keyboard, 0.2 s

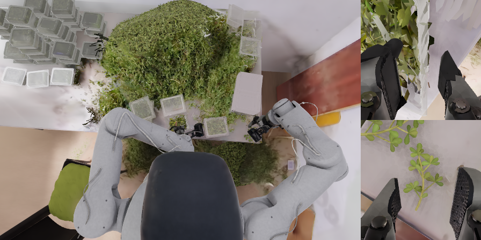R 404 1095 161, -28 94 -20, -59 -1 80, 43. L -13 1096 144, -10 90 42, 21 43 -88, 26. Camera 1135, -1 98 19, 100 1 0

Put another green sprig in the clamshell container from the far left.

R> d1 f14 s1 x5 L> r4 s1
